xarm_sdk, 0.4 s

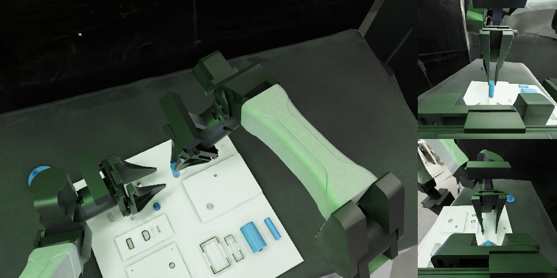R 414 -19 136, -11 82 -56, 99 13 -1, 14. L 412 32 96, 21 -97 -12, -97 -22 4, 38. Camera 166 9 772, 40 -15 -90, -32 -95 1
right.set_servo_cartesian([413.9, -18.7, 135.6, -179.3, -55.6, 96.8])
right.set_gripper_position(157)
left.set_servo_cartesian([411.8, 31.5, 95.8, 159.2, -82.9, -56.7])
left.set_gripper_position(439)

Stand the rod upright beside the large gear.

right.set_servo_cartesian([412.6, -17.2, 137.6, -180.0, -56.1, 97.5])
right.set_gripper_position(113)
left.set_servo_cartesian([407.4, 27.3, 105.7, 172.2, -83.5, -70.4])
left.set_gripper_position(442)
